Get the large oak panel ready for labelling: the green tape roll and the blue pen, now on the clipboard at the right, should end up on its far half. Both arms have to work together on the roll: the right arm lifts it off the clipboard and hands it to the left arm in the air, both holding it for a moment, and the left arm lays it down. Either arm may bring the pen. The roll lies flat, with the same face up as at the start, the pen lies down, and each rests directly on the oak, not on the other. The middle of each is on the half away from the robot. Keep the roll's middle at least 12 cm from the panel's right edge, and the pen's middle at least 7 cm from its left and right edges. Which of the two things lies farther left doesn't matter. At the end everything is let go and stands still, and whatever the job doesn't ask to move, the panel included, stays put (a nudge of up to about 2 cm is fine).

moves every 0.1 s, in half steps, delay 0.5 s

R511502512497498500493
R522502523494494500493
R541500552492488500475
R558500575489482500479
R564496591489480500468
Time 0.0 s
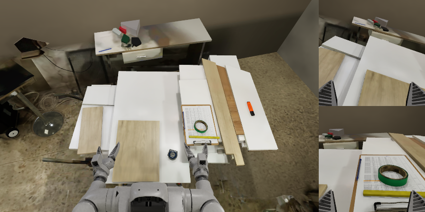C557 R562782369501537593600498499119e540744209 L428786368500537593595472512119e446741205

R567494596489480500479e659600685
R563492589489482500474e655546657
R560494578490482498486
R549496561492486497483
R541498549492490497491
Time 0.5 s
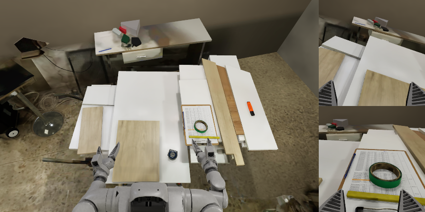C557 R574785379493545589600498509083e552765227 L428786368500537593595472512119e446741205

R526498533494492500491
R519498523497494500500
R508498512e525486506
R500496506e516490499
hold
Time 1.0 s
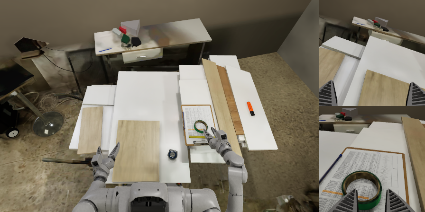C557 R588786396481554582597499523043e583775258 L428786368500537593595472512119e446741205

hold
hold
hold
R497506511
R494512522
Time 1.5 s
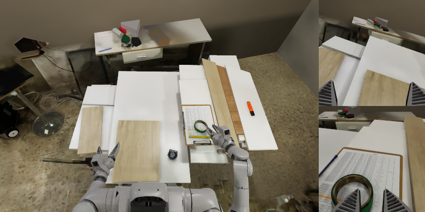C557 R591786400479556580597500526037e590773264 L428786368500537593595472512119e446741205

R489516532
R493518539
R495520532
R498518524e508496503
R501518516e510494496
R498520507
R497518503
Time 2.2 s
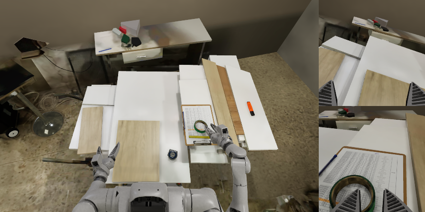C557 R589789405478556580596500526037e590773266 L428786368500537593595472512119e446741205

R500514500
R503508500499500499464
R503504500499500499464
R500504500500500500484
R500504500500500500493
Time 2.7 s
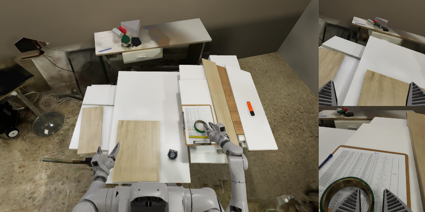C557 R588793409478555580596500526037e591773267 L428786368500537593595472512119e446741205

R500502500500500500494
R500502500500500500494
hold
hold
hold
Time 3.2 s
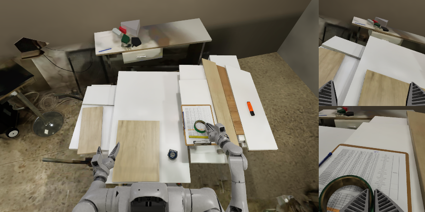C557 R589794409478555580596500526007e591773267 L428786368500537593595472512119e446741206

hold
R494488500 L510500507499504501500
R489472500499498499494 L519500515500506503500
R462448503500492500494 L539498532498514507488e430544522
R436432508500490500494 L557500545498522510488e408566540
R409446512501490499494 L576494560500528511482
R392466514501488499494e495504547 L582492566500530511489
R384482514501488501494e489506541 L582490569500530514483
R389490514501490499494 L579488571500530514489
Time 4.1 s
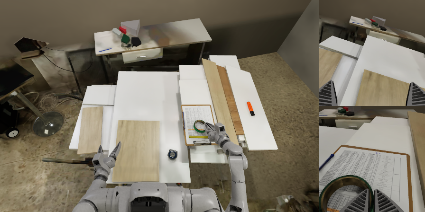C557 R586792409477556580596500527007e591773269 L431786370502538593596473509116e442745208

R385494513501490499494 L576490571500528514483
R382494513501490501494 L579490571501528513489
R385500513501490501494e472510538 L577490570501530513483e447548656
R389506514503490500494 L579490568500530514489e449532661
R394512516503490500494 L572490567500526514485
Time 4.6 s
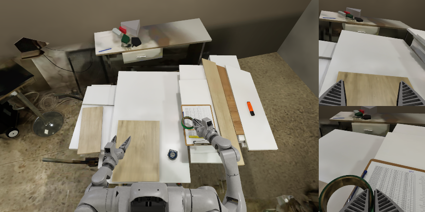C557 R562784412470556577593500536007e590774280 L450787384520541589597482486085e424765228

R398516517503492500494 L563488564501524513491
R413518516503494500494e492500521 L555490555501522510488
R426518515501494501494e507494519 L550490547500520508493
R447518514500494500494 L540494536498516507492e458470587
R454516510 L525496535500510508500
